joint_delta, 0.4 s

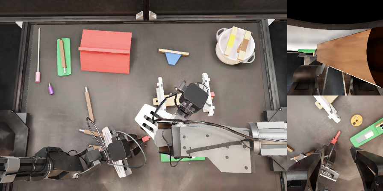R joints 1 13 1 -10 73 127, 32 -40 153, 14 6 -99, -55 -83 -13, 46. L joints -14 26 44 -44 -44 17, 1 15 12, 31 -82 -48, 93 36 -2, 13. Camera 4 -1 705, 20 1 -98, -1 -100 -1

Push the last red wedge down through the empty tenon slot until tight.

R519468567429450371499 L500500500500500500487
